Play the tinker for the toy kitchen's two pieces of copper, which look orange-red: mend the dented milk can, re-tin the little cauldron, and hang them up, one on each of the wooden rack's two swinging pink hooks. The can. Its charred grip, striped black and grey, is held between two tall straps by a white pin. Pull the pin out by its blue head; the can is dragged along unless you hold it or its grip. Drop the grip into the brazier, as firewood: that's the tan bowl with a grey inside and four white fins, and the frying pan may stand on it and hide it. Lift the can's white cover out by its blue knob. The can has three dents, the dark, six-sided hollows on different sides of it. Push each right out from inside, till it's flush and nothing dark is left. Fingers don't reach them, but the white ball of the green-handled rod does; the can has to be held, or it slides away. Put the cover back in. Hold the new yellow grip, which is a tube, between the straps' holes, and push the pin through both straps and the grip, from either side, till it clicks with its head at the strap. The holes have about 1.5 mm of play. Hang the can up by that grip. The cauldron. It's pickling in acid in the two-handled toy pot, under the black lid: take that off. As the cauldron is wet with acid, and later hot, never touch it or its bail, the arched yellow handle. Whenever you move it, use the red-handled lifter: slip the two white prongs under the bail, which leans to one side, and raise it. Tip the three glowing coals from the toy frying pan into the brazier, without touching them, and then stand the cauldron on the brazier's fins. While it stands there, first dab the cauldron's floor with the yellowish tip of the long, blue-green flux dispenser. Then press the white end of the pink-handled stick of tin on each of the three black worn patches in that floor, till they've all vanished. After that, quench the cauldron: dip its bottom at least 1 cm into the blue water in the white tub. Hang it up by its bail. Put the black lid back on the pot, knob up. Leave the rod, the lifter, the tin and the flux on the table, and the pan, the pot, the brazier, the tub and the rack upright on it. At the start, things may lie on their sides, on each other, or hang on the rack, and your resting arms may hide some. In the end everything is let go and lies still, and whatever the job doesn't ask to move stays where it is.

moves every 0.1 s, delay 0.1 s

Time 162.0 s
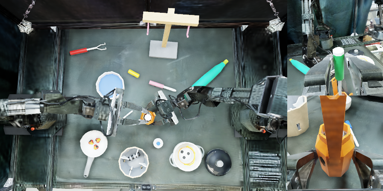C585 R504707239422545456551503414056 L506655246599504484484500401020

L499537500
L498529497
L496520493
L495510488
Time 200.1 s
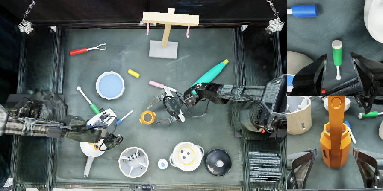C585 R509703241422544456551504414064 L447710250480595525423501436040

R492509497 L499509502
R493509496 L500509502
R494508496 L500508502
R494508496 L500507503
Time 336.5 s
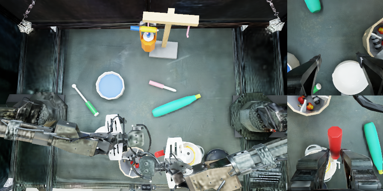C585 R523676208486599507506508400017 L481689233532594510511506401064

R509484482493509502490 L537494515500493492500
R510481481493511502490 L544494517501492491500
R507483484495506502490 L532493515501494493500
R503490487496502502490 L532495516500495493500
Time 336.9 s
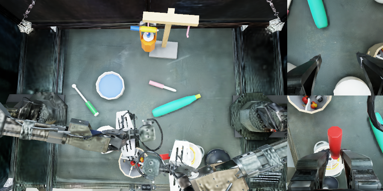C585 R525673205487599503494502400017 L492690237537592513518507402064

R501497489497502503490 L536497517500494492500
R500501490497502503490 L542499521500493491500
R502501491498500502490 L531496518500494492500
R501497493 L530497517500495492500
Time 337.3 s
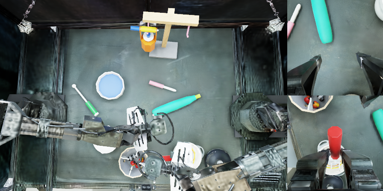C585 R526674203486599501490499401017 L503692242542590516524506403064

R501496494 L534499519500495492500
R500495494 L539503523500494491500
R501495493 L529497519500495492500
R501495494 L528499520500495493500
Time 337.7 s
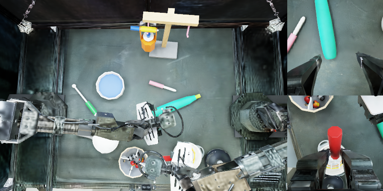C585 R526674203486599500490499401017 L513696247546587518529505404064

R501496495 L531500521500496492500
R500497497 L533502523500495492500
R499498499 L528498521500496492500
L523496518500496493500
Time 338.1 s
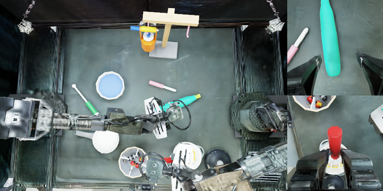C585 R526673201485599500491498400017 L522701252550584520533503406064

L521494516500497493500
L518494514500497494500
L516492514500497494500
L514490513500498495500
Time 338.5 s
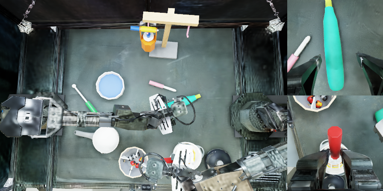C585 R526673201485599499491498400017 L527704255552582522535502406064

L512490511500498495500
L512491511500498495500
L511490511500498495500
L512489511500498495500
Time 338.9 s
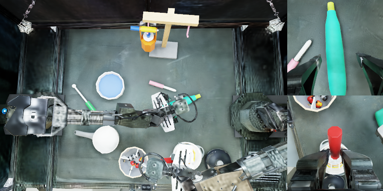C585 R526673201485599499491498400017 L530706257553582522536502407064

L510487510500498496500
L508487509500498496500
L506485507500499496500
L505487506500499497500
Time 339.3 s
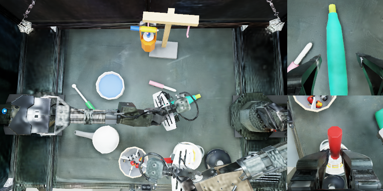C585 R526673201485599499491498400017 L531707258554581523537501407064

L505486506500499496500
L505486506500499497500
L504488507500499497500
L503488504
L502490501
L501492499
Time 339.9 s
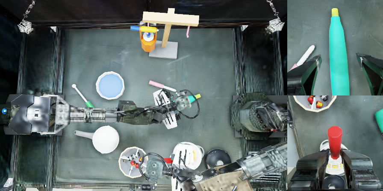C585 R526673201485599499491498400017 L532705260555580523538500407064

L501495499
L500498500
L501498499
hold
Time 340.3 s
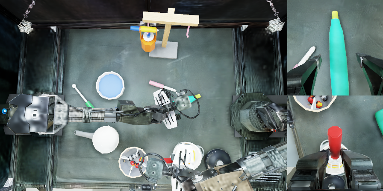C585 R526673201485599499491498400017 L532704260556579523538500407064

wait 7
R501510504500507500490
R502520508500513500490
R503527508500511499490
R503529507500506499490
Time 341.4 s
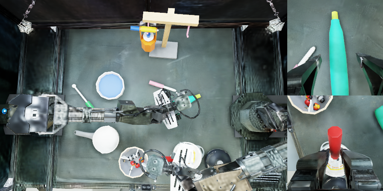C585 R525676202484599500482497402017 L532703260556579523538500407064

R502529506501503498490
R502530506501502498490
R505523505501502497490
R506515504501501497490
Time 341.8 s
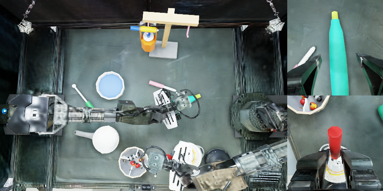C585 R525682202483598500480496402017 L532703260556579523538500407064

R510511503501501497490
R513509502
R516507499
R517504497
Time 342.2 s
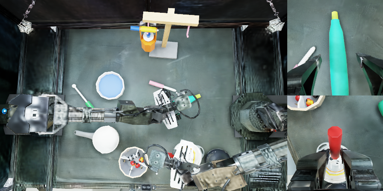C585 R527685202484599500478497402017 L532703260556579523538500407064

R517502496
R517501497
R511498499500500497490
R506496501500500494490
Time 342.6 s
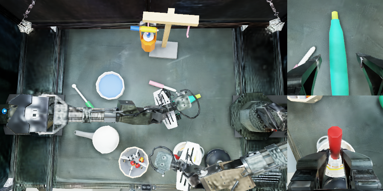C585 R532684201484599500479496402017 L532703260556579523538500407064

R496496503498501491490
R488499506498501488490
R482504510497502487490
R481506510497502487490
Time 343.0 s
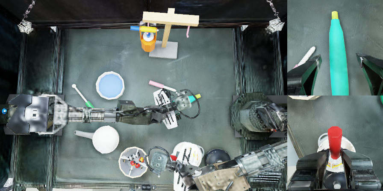C585 R530681201494600498479496402017 L532703260556579523538500407064

R481504509497501487490
R481502507497501487490
R486489507497501488490 L502506500
R492477505497501489490 L503513499
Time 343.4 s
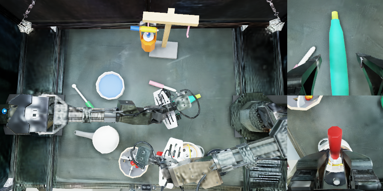C585 R524680203507600494479496402017 L532703260556579523538500407064

R496471503497501490490 L503521501
R497473503498501492490 L503529501
R498478503498501493490 L501530502
R499488503499501495490 L499524502
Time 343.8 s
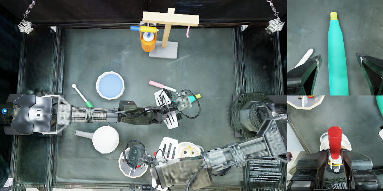C585 R522670204517598492478496403017 L534707260558578523538499407064

R499491503499501496490 L499521502
R499491503499501496490 L498522502
R498491504499501496490 L498521502
R499493503499501496490 L499519502
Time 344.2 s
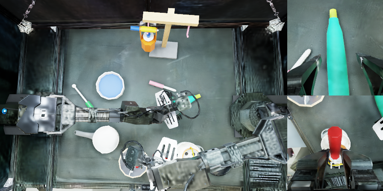C585 R521665204520598491478496403017 L535710260558578523538499407064

R499494503499501496490 L498520503
R499495503499501497490 L498519502
R500495503499500497490 L498518503
R499495503499501497490 L499517503
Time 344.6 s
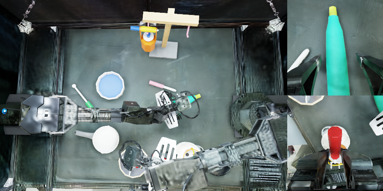C585 R521662204522597490478495403017 L535713260558578523537499407064

R499498502500501497490 L498515503
R499501502 L498513503
R500503503 L497512502
R500502503 L498511503
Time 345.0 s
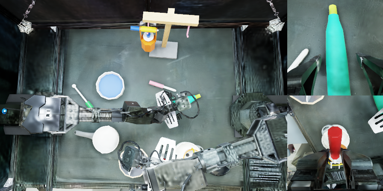C585 R521660204523597490478496403017 L535714260558578523537499407064

R500504502 L498511503
R500503503 L497511502
L498509502
L499505501
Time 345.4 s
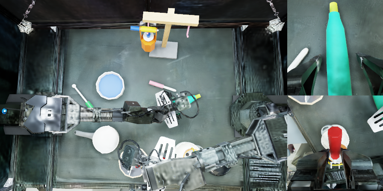C585 R521661205524597490477496403017 L535716260557579523538500407064

L499502500
hold
hold
R512492497500497499490 L499501500500500500460
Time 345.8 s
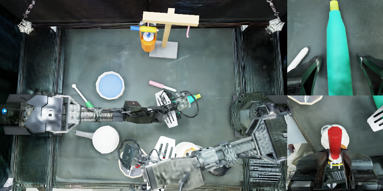C585 R521661205524596490477496403017 L535716261557579523538500407064

R524482495501494498490 L499502500500500501460
R522483495501494499490 L499502500500500501460
R525480490501488500490 L499502500500500501460
R528481488501483499490 L499501500500500501460
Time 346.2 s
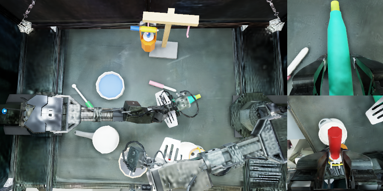C585 R526657204527596492481497402017 L535716261557579523538499408041

R526483488501479500490 L499501500500500501460
R521489489501477500490 L500500500
R515495491501477500490
R511497492501476500490
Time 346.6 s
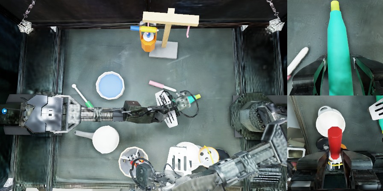C585 R534654202530596500505498400017 L535716261556579523538500408041

R509498492501476500490
R508499492501476500490
R506501492501477500490
R506502492501477499490
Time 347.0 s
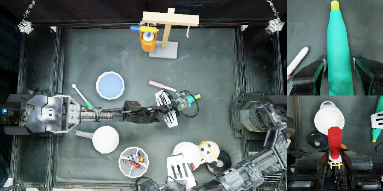C585 R538654201529595509533499406017 L535716261556579523538500408041

R505504491501476499490
R504505491501476500490
R504506491501476500490
R504505491501476500490
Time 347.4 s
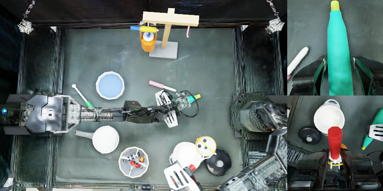C585 R540655200526595517558499419017 L535716261556579523538500408041

R503505491501476500490
R504505491501476500490
R504504492501477500490
R504503492501476500490
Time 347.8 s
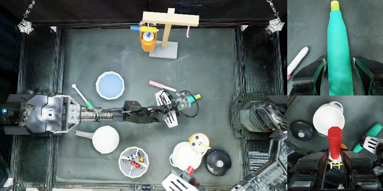C585 R541658199521595524579498438017 L535716261556579523538500408041

R504502492501476501490
R505501491500476501490
R505501491500476501490
R504501492500476501490
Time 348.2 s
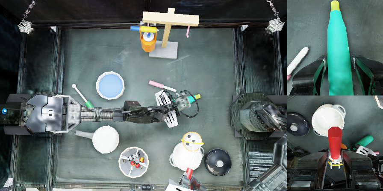C585 R542660199514594530593498463017 L535716261556579523538500408041

R504501492500476501490
R504501492500476501490
R504502492501476501490
R504501491501476501490
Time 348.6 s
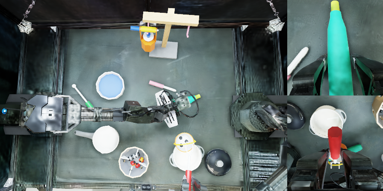C585 R542661198505594532600498491017 L535716261556579523538500408041

R504502491500476500490
R505502491500476500490
R504502492500476501490
R505501491500476501490
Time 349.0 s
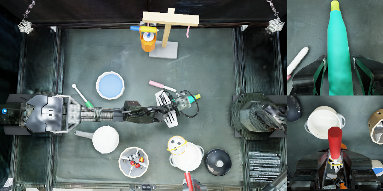C585 R541663198496594533598497519017 L535716261556579523538500408041

R504502491500476501490
R504502492500476501490
R502502491500476500490
R501502492500476500490
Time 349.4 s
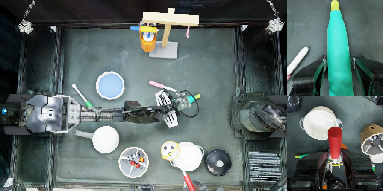C585 R540665196488594530589497546017 L535716261556579523538500408041

R499501492500476500490
R498501491500476500490
R494500491500476501490
R491499491501476501490
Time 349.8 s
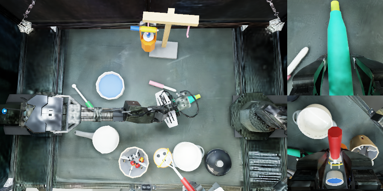C585 R537666195480595526572496570017 L535716261556579523538500408041

R480494494501479501490
R468490496501481501490
R472493499500489501490
R470493502500495501490
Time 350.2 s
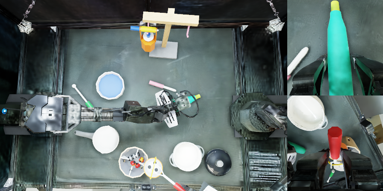C585 R529664193474594521551496586017 L535716261556579523538500408041

R466491501500496501490
R466491502
R467495503
R467499501500498501490
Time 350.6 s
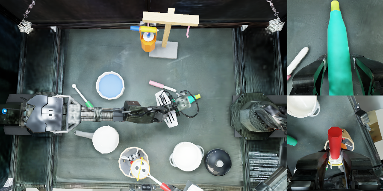C585 R517662194473594519548496588017 L535716261556579523538500408041

R477509501
R488516500
R495521499
R499526499
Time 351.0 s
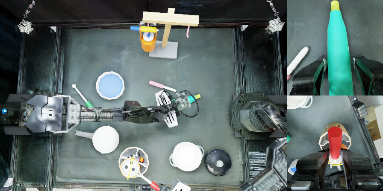C585 R510665194472594519547497588017 L535716261556579523538500408041

R500522500
R500517501
R502514501
R503512500
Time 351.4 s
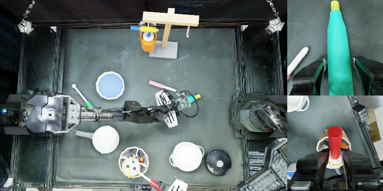C585 R510671194472594518546497589017 L535716261556579523538500408041

R506509498
R510506495
R512505493 L499493499
R513502491 L497488499
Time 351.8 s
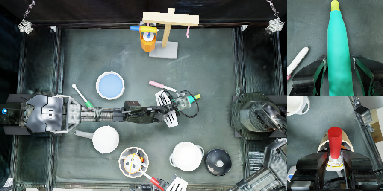C585 R511675194473594519548496588017 L535716261556579523538500407041

R513502490 L497479497
R511500492 L497474498
R509499493 L499469497500500497490
R507498495 L502469496499500496490
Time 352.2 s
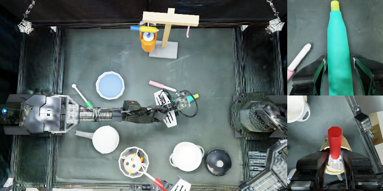C585 R514677192473594519548496588017 L532715261553581524538502408041

R506499495 L502471495500501496490
R505499496 L502473495499501496490
R505498496 L502472495499500496490
R506498495 L503472495499500496490
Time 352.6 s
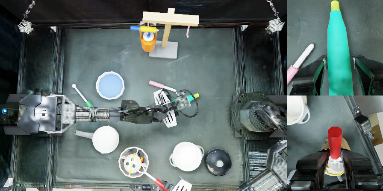C585 R515679191473594519548496588017 L532711261553581524538502408041

R506498495 L503472495500501496490
R505498496 L503472494499501496490
R505498496 L504473494499501495490
R505497496 L505476494499500495490
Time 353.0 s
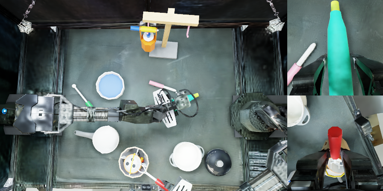C585 R515680191473594519547496588017 L531709261553582524538502408041

R504495496 L505479494499500495490
R504495497 L504480494500501496490
R504495497 L505479494500501495490
R504495496 L505480495499501495490
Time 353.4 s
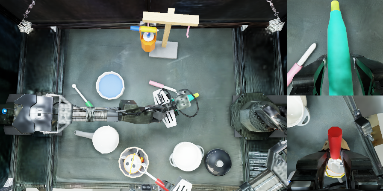C585 R515680191473594519547496588017 L531708261553581524538502408041

R503496497 L504485495499500496490
R501498499 L502491496
L501496496
L501498497
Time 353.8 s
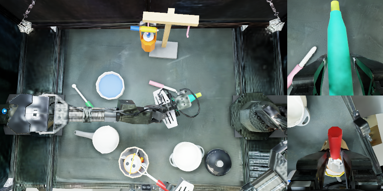C585 R516679190472594519546496588017 L532704261556579523538500408041

hold
hold
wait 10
R501500505500496500490
R502500510500492500490
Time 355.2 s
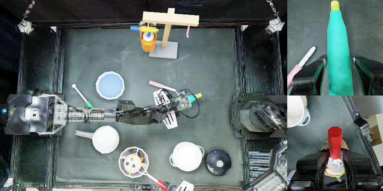C585 R516679190472594519546496589017 L532703260556579523538500408041

R503501513500490499490
R502503517500490499490
R501504520500491499490
R502505519500491499490
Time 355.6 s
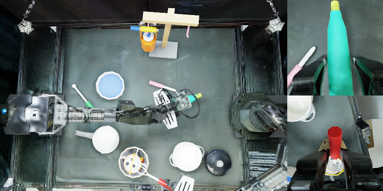C585 R517678193469594514533496594017 L532703260556579523538500408041

R503505518501491499490
R503505518501491499490
R502505517501493499490
R501505514500495499490
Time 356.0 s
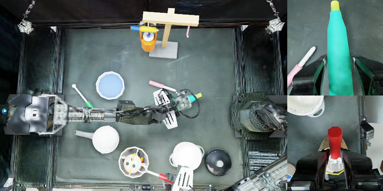C585 R517677198467594511520496598017 L532703260556579523538500408041

R497506510
R495506508
R491507508
R487507508
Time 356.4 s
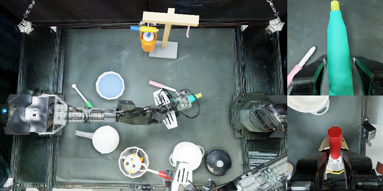C585 R516677200466594509516497599017 L532703260556579523538500408041

R484507507
R483507507
R485506507
R485506507
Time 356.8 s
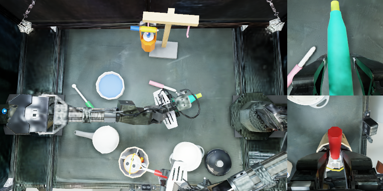C585 R512677201466594509516497599017 L532703260556579523538500408041

R490501506
R495498505
R499497502
R501497502
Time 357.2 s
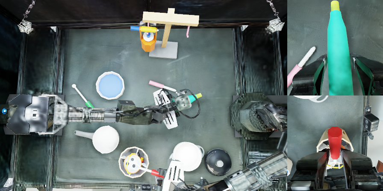C585 R509675202466594509516497599017 L532703260556579523538500408041

R501495500501500498490
R500493500500500497490
R499491498499500497490
R498492498499500497490
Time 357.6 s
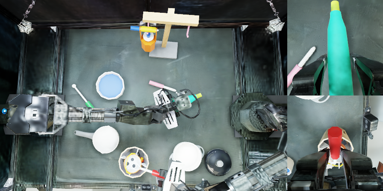C585 R510672202468594509516496599017 L532703260556579523538500408041

R499492499
R500492500
R501492501
R501490501
